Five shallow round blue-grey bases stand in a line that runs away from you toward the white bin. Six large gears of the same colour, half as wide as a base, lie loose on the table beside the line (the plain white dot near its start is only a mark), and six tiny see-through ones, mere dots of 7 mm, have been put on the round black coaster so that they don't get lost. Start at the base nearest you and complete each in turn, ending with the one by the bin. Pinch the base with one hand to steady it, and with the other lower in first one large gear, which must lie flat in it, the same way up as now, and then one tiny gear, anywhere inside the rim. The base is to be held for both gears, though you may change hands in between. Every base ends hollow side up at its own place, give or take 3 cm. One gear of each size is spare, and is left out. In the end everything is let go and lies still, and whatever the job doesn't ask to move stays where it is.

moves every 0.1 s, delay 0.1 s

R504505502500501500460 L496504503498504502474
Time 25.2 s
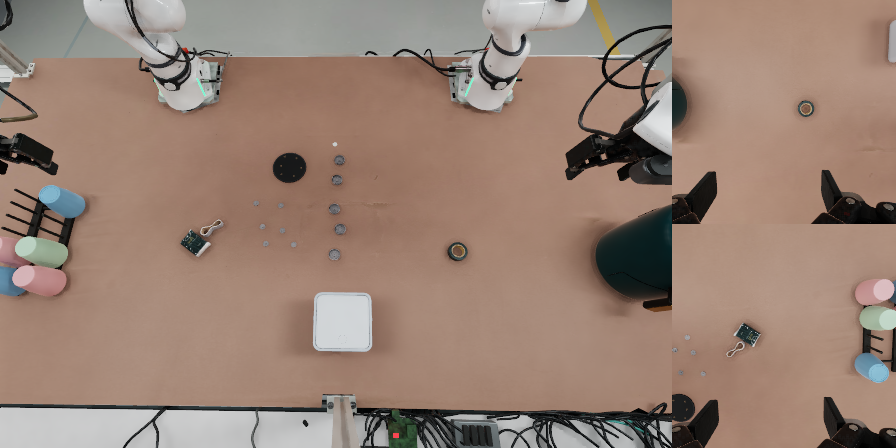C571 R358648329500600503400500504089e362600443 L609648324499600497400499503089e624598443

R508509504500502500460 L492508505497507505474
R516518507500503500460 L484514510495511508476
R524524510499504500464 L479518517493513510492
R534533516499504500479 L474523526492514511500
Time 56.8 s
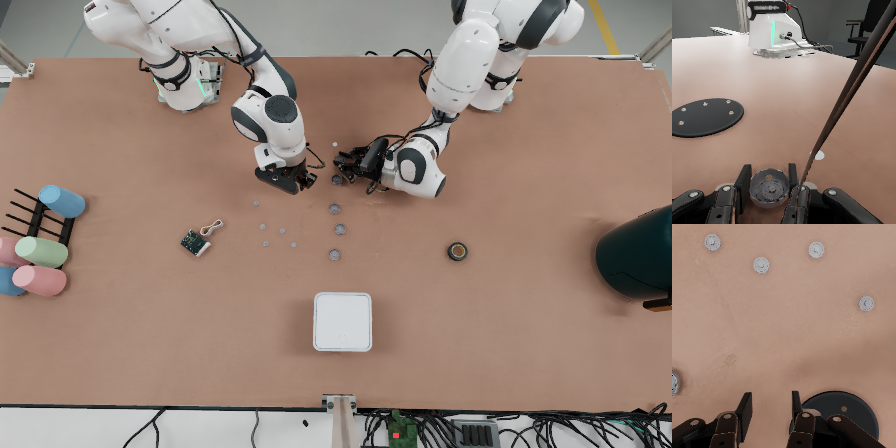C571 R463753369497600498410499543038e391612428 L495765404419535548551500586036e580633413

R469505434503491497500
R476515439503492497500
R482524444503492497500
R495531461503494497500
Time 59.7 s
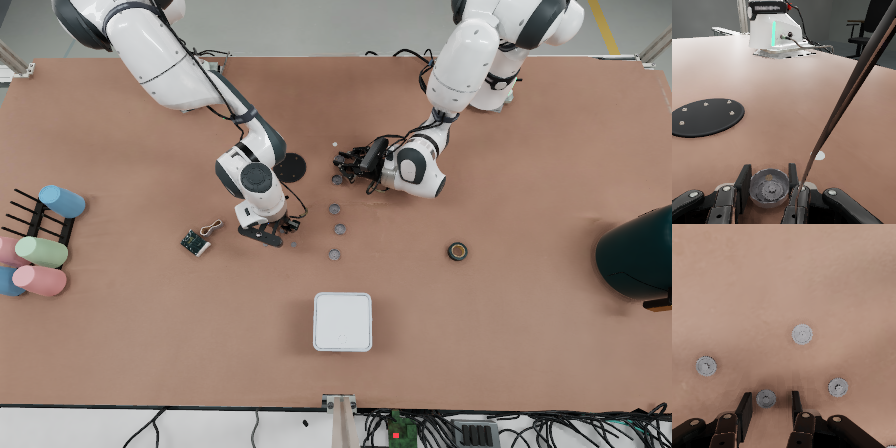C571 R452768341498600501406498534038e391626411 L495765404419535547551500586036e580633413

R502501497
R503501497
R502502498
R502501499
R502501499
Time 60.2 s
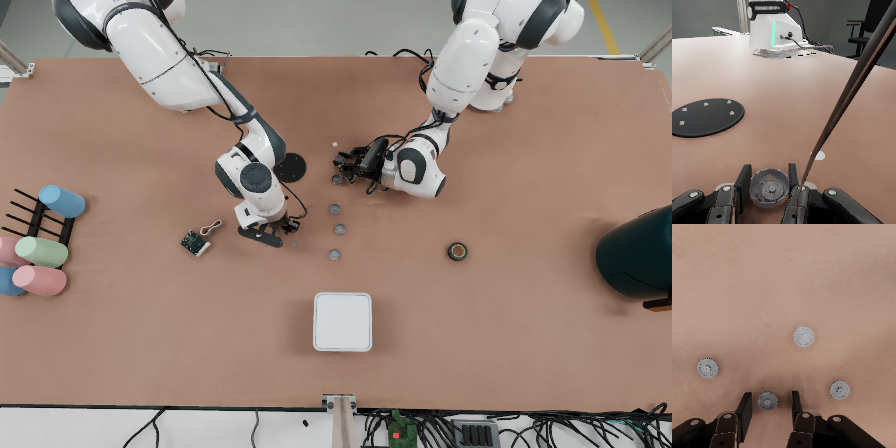C571 R452768341499600500406499534038e391627410 L495765404419535547551500586036e580633413

R502501499
R502501499
R502501499
hold
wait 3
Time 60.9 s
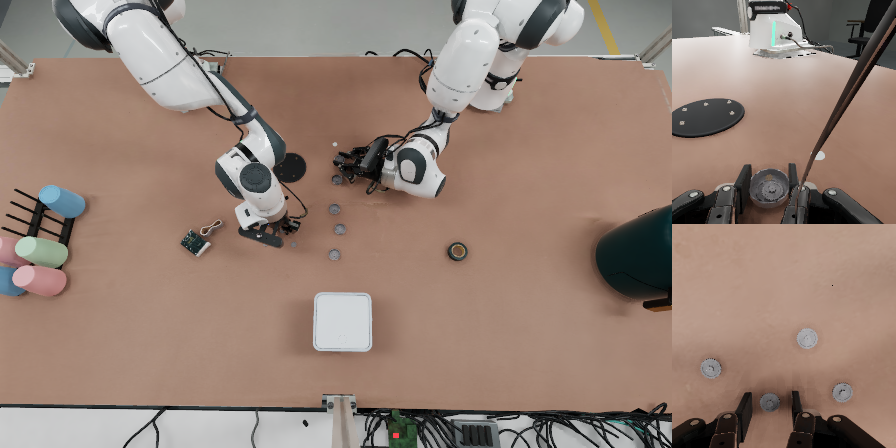C571 R452768340500600500405500532038e391627410 L495765404419535547551500586036e580633413

hold
R500501501501500500462 L500500500500500500521
R500501501501500500462 L500499500500500500521
R500501501501500500462 L500499500500500500521
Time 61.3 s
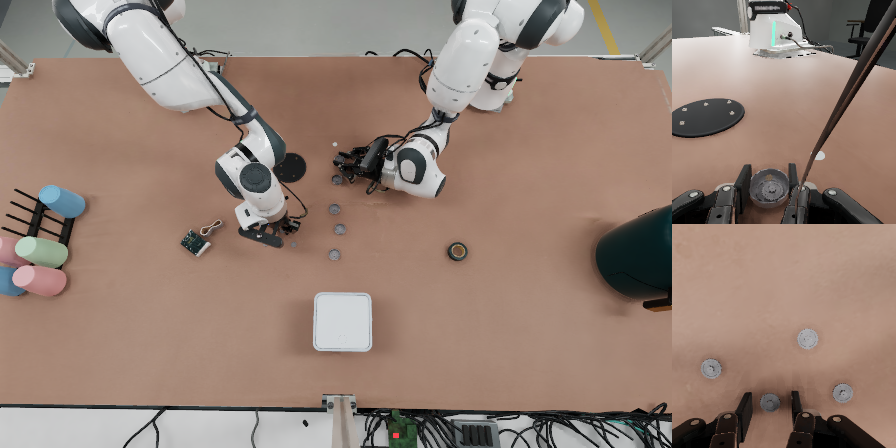C571 R452768340500600500405500532031e391627410 L495765404419535547551500586039e580633413

R499502502501500500477 L500500500500500500514
R498502502501500500483 L502498500
R498502502501501500483 L503496500
R498495502501501500483 L506491499
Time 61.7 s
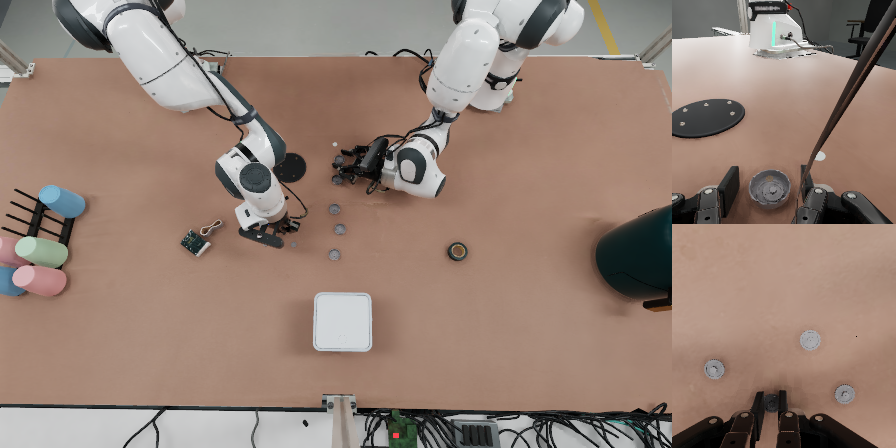C571 R453768340500600500405500532017e391627410 L495765404419535547551500586057e581632413

R498489502 L510487498
R501475506 L515481497
R503461510 L521476498501499500500
R513454528 L525470489501497500500
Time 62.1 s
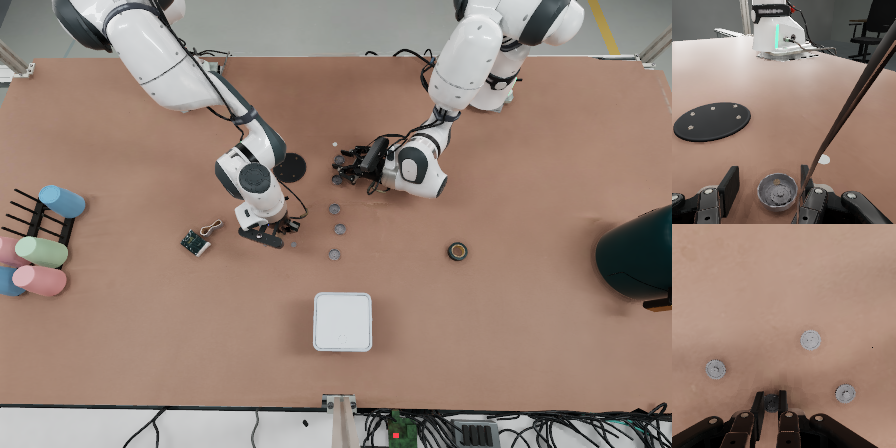C571 R453767340501600500405501533017e391626411 L495762402418535546550501587057e582631414

R523452547 L528466480501494500500
R530460564 L522472464501492500507
R531469575 L514480453501490500507
R530476578501502502490 L503497460501490500506
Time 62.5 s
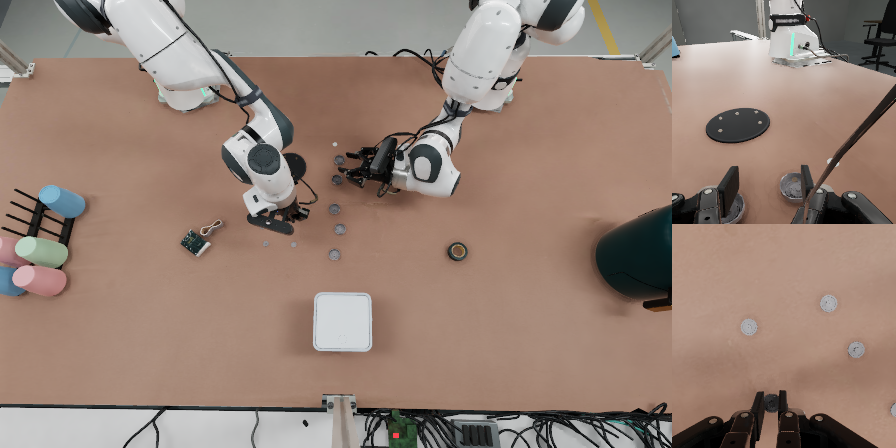C571 R463757348502600500405502530017e392621417 L500754393415535540543501590060e586625415

R527480576500503502490 L493512469501490500500
R527481572500503502490 L488521484501492500500
R527482569499503502490 L486528494501495499500
R527486561499503501490 L487528500
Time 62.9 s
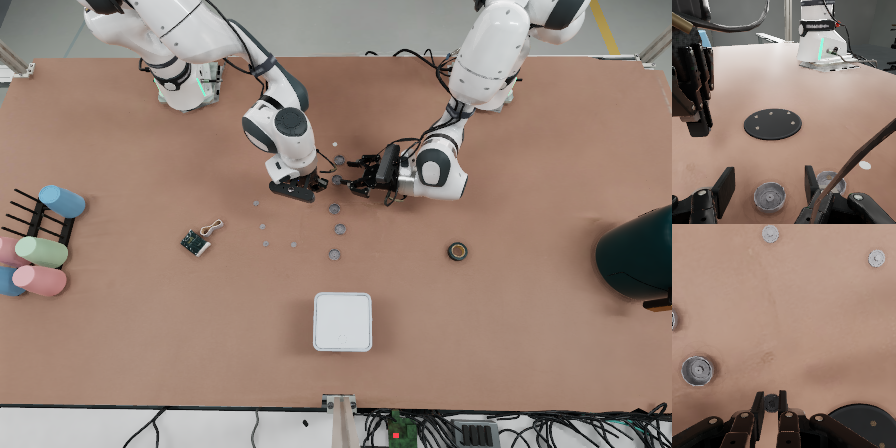C571 R475754370501600501405501530017e396617425 L500753384411534531533500594063e588625414

R527490554499503501490 L488526502e482519495
R521497536499503501490 L491520501e484515497
R517503520499503501490 L494516500
R511508506498503501490 L497513499
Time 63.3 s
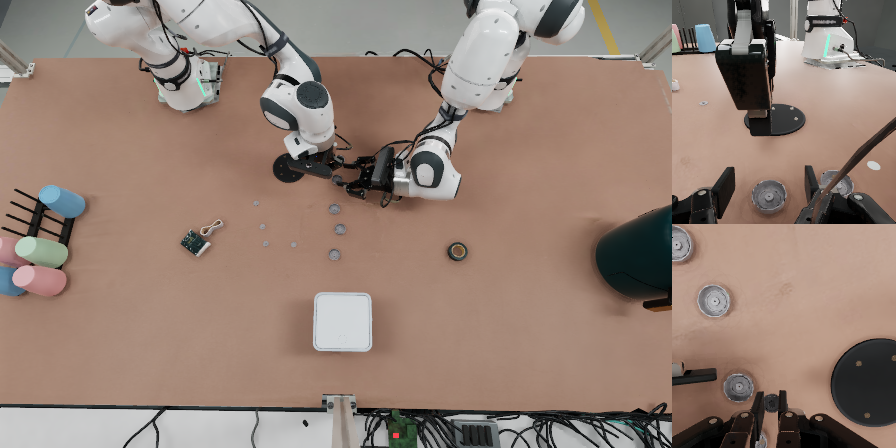C571 R486753385501600502405501530017e400616429 L497757385411534530531498595063e585628413

R510512497498503501490 L499511498
R510512492498503501490 L500511497
R510510491498502501490 L500510498
R508506492497502501490 L499508499
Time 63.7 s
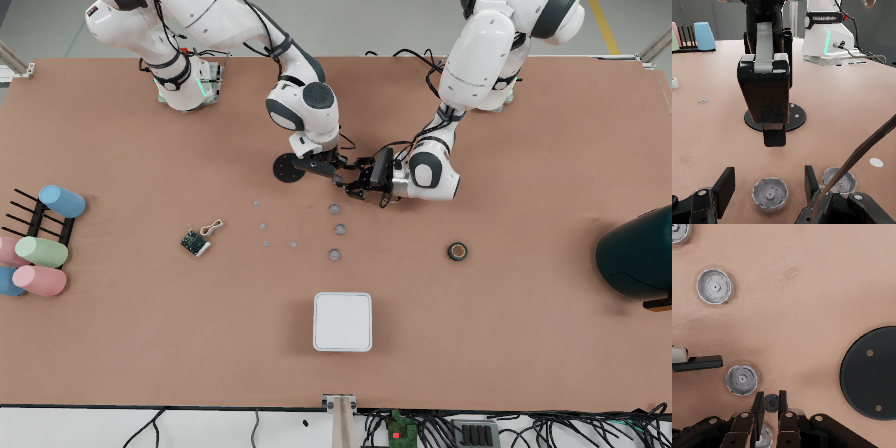C571 R488756387501600503405500531017e402618429 L497758384411535530532499595063e584629413

R505501493497502501490 L499505500e493505502
R503498495497502501490 L499503501e493504502
R501496496497502501490 L499502502
R500496496497502501490 L498502503
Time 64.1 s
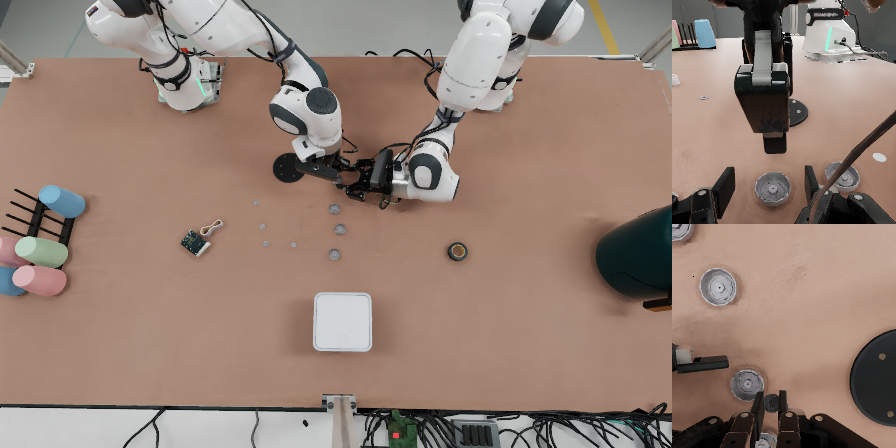C571 R490758386501600503405500531017e403620427 L497759383411535530531499595063e583630414

R500496496497502501490 L499501502
R500496496497502501490
R500496496497502501490
R500496496497502501490
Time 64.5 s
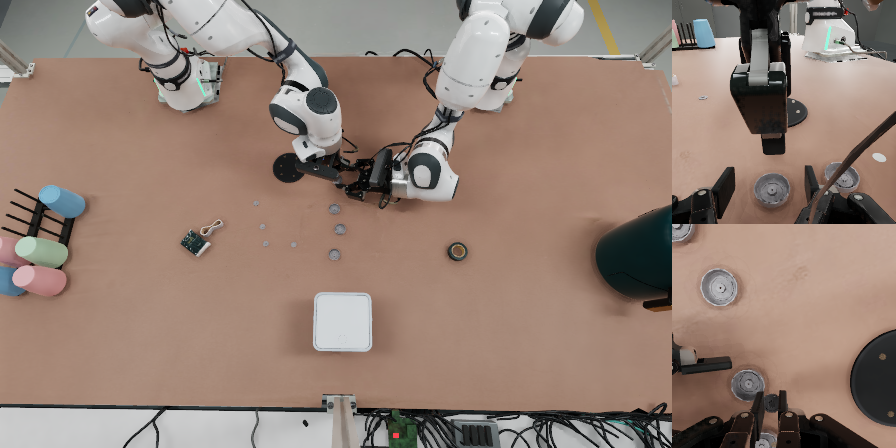C571 R490758386501600503405500531017e403620427 L497760384411535530532500595063e582630414

R500496498497501501490 L500501502
R500497499 L500502502
R499498501 L500502501
R499498501
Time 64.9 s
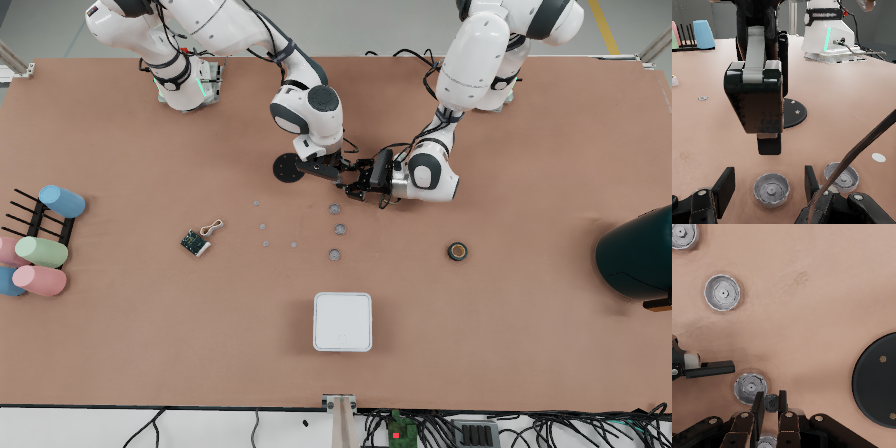C571 R490758385500600501405500532017e404620427 L497760384411535530532500595063e582630414

R498498500
R498498500
R498498500
R498498500
R498498500
R498498500
R498498500
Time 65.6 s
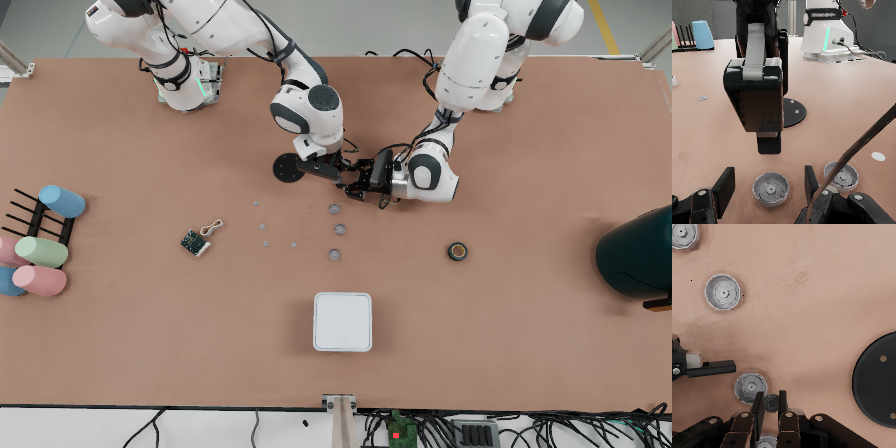C571 R490758385500600500405500532017e404620427 L497760384411535530532500595063e582630414

R498498500
R498498500 L496504501
R498498500 L493508502
R498498500 L492511503
R498498500 L491513503
R498498501 L492512503
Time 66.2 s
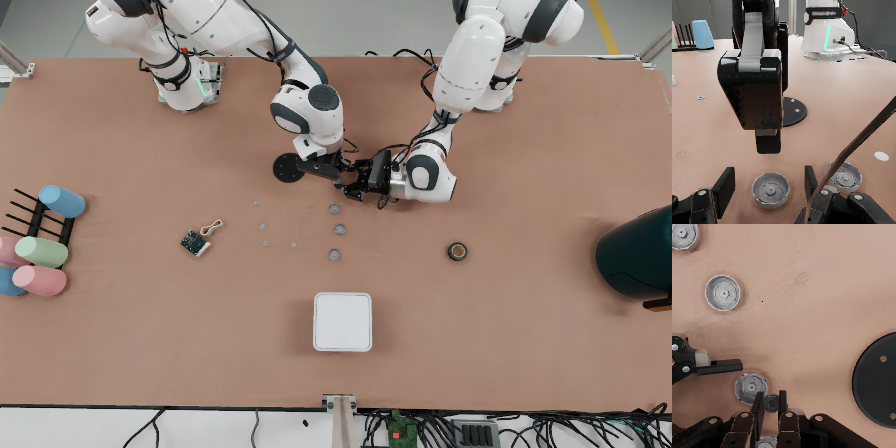C571 R490758385500600500405500532017e404620427 L495762385411534530532500595063e581632414

R498499501 L493510502
R498499501 L494507501e491507502
R498500502 L495505501e491506504
R498500502 L496503501
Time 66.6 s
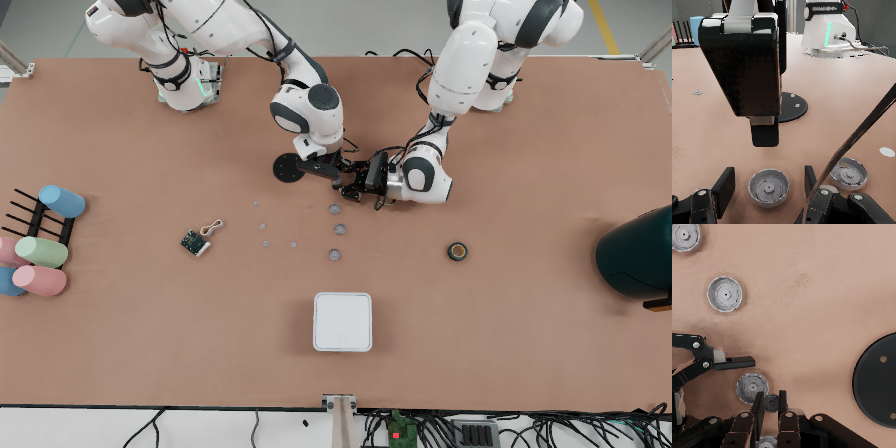C571 R490757385501600500405501532017e403620427 L493764385411534530532500595063e579634413

R498500502 L498502501
R498500502
R498500502
R498500502
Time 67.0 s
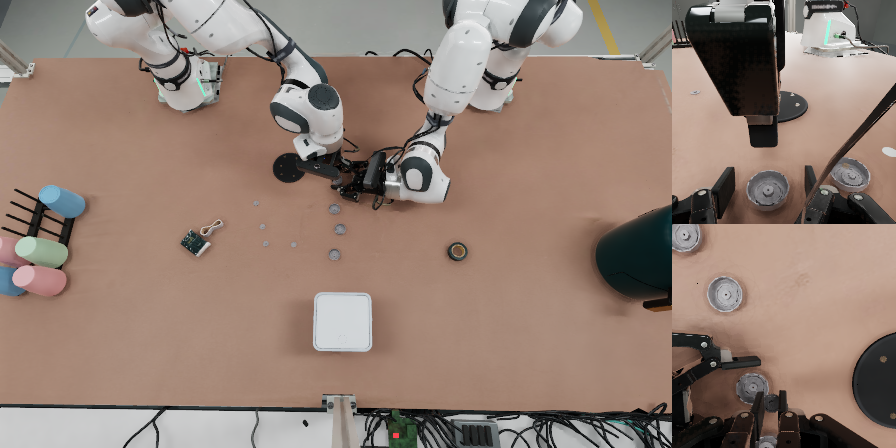C571 R490757385501600500405501532017e403620428 L492765385411535530532501595063e577635414

R498500502
R498500502
R498500501
hold
hold
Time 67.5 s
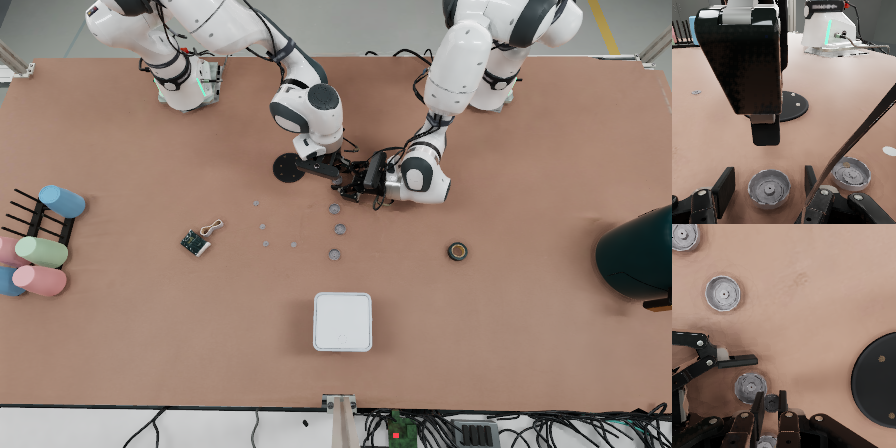C571 R490757385500600500405500532017e403619428 L493765385411535530532501595063e577635414

hold
R502502500 L500500500501500500460
R505505499 L500500500501500500460
R509510497 L500500500501500500460
R514514496 L500500500501500500460
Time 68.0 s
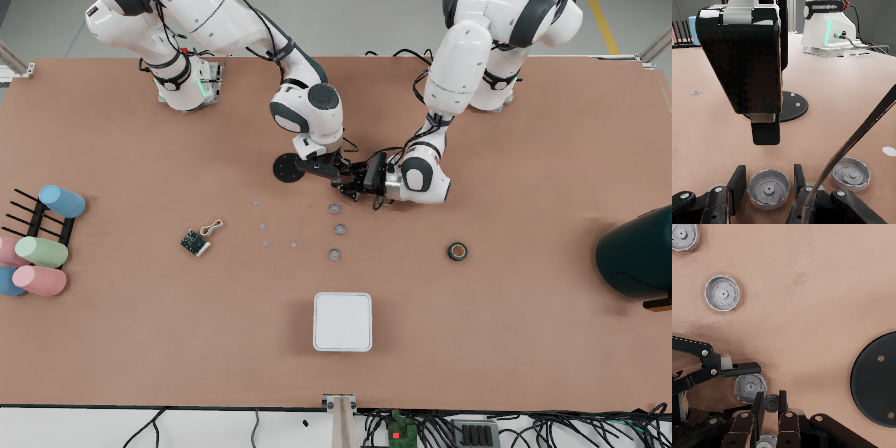C571 R490757385500600500405500532017e404620428 L493765385411535530532501595040e577635414

R517519494 L500500500501500500464
R521523493 L500500500501500500464e494501505
R521523492 L500500500500500500464e493501507
R519521492 L500500499
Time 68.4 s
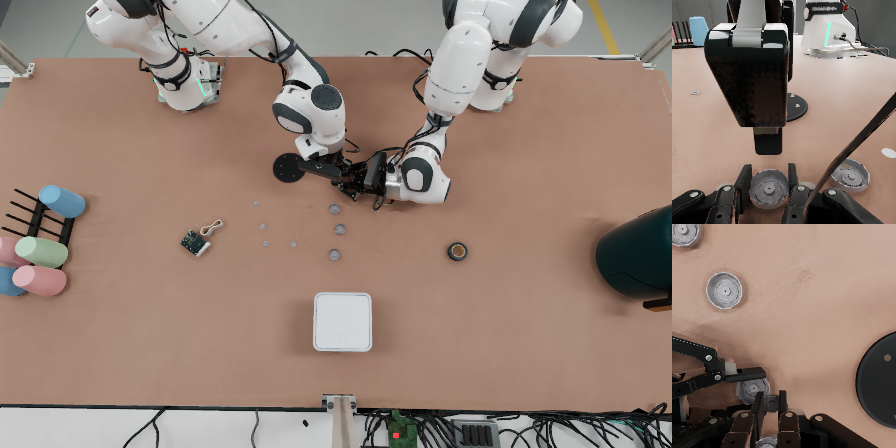C571 R491759385500600500405500532017e405621427 L493765385411534530532500595035e577635414

R516517492
R513513493 L499501501
R512510494
R511509494
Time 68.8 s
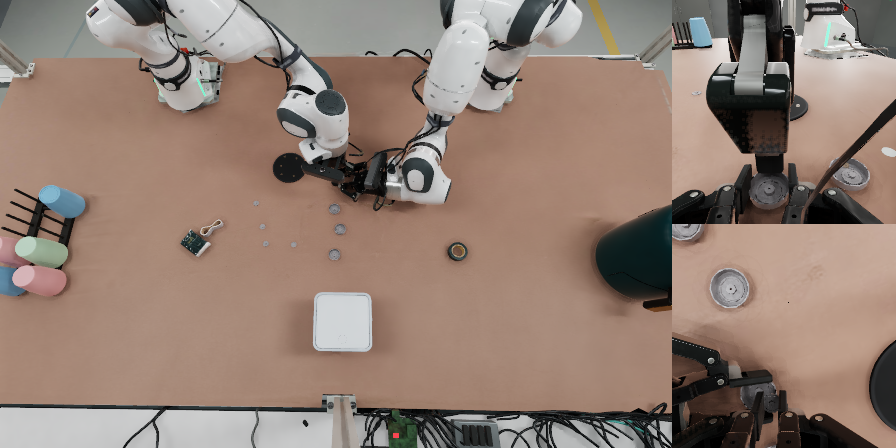C571 R493762384500600500405500532017e407623426 L493765385411534531532500595035e576635415

R510509495
R510509495
R509509495
R509509495
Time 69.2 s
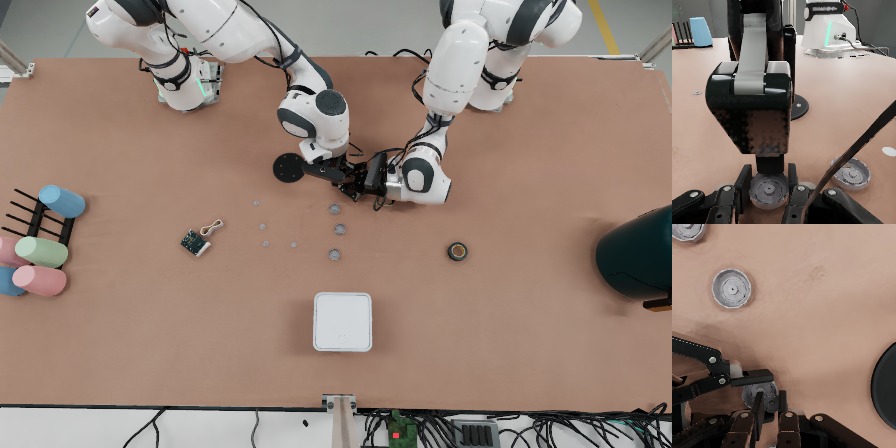C571 R494762384500600500405500532017e407624426 L493765385411534530532500595035e576635415

R509509495
R509509495
R509509495
R509509496
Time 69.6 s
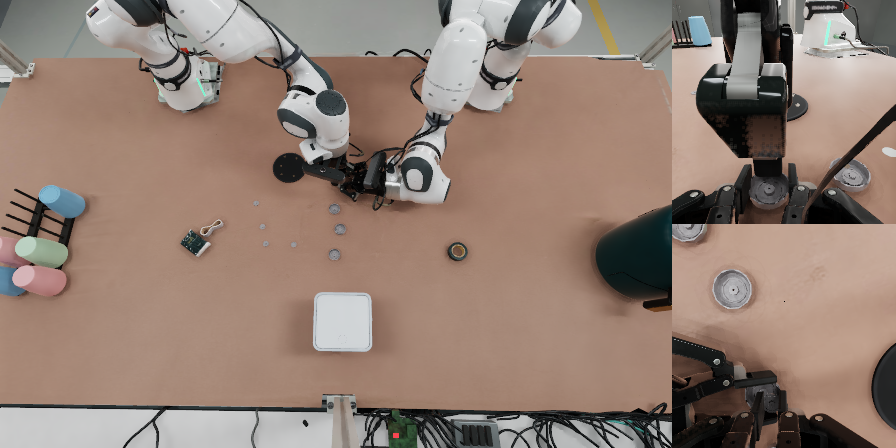C571 R494762384500600500405500532017e407624425 L493765385411534530533500595035e575635416

R507507497
R504505498
R502502499
hold
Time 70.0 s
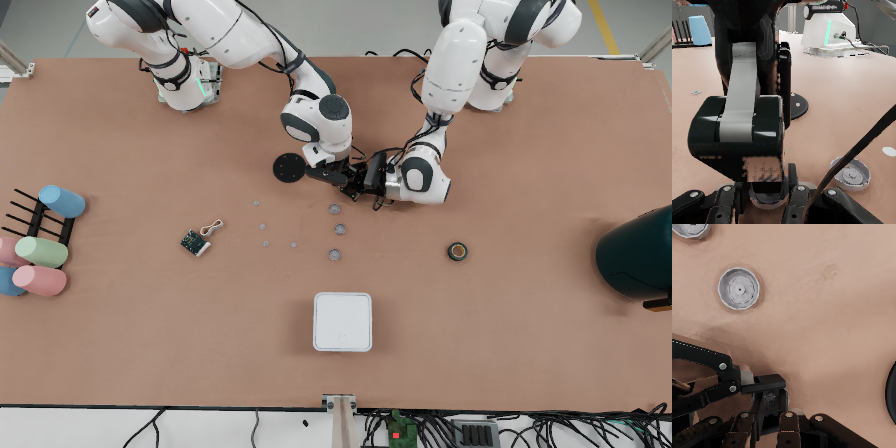C571 R496764383500600500405500532017e409626424 L493765385411534530532500595035e575635416

hold
hold
hold
R500499500500500500514
R499498500500500500507
